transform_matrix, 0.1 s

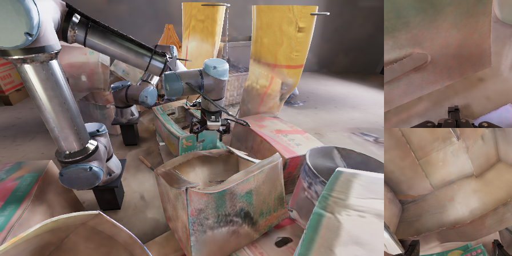R 448 -260 361, 1 20 -98, -100 9 1, 88. L 153 723 18, -47 56 -68, 87 41 -26, 0. Camera 328 -871 803, 7 85 -53, 100 -9 0
right matrix: -0.086 -0.996 0.009 0.448 -0.977 0.086 0.197 -0.260 -0.197 0.008 -0.980 0.361; gripper: 0.088
left matrix: -0.134 0.874 -0.467 0.153 0.719 0.410 0.561 0.723 0.682 -0.261 -0.683 0.018; gripper: 0.000

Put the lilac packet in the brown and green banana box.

right matrix: -0.088 -0.996 0.009 0.449 -0.977 0.088 0.196 -0.260 -0.196 0.008 -0.981 0.360
left matrix: -0.084 0.905 -0.416 0.162 0.732 0.339 0.591 0.734 0.676 -0.255 -0.691 0.017
